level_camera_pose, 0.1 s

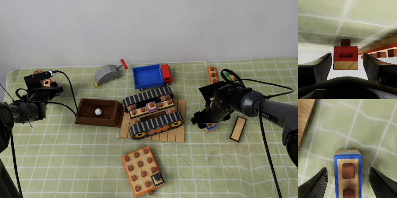R 168 688 342, -6 98 17, 95 0 32, 58. L -442 679 509, -23 51 83, -96 0 -26, 57. Camera 711, -4 84 54, 100 5 0
R542672336494598517595500532058 L390670377477551583404500474057

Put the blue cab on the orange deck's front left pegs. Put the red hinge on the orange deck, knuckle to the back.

R542672336494598517595500532017 L390670377477551583404500474017
